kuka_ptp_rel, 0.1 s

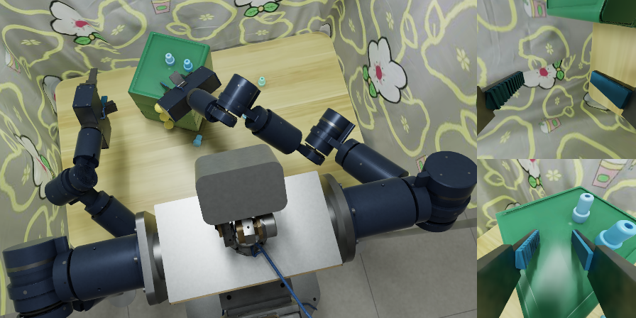R joints 151 -116 -128 -67 4 76 22, 489 109 247, 70 40 -59, 49 -87 0, 43. L joints 74 111 71 124 -7 -72 -54, 491 300 289, 92 -9 -38, -37 9 -92, 92. Camera -36 22 1227, 25 -5 -97, -21 -98 0

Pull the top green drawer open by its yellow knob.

R: GRIP(42.2)
L: PTP_REL {A1 4.44, A2 -0.40, A3 1.73, A4 0.56, A5 -4.00, A6 3.37, A7 -2.34}
L: GRIP(91.6)
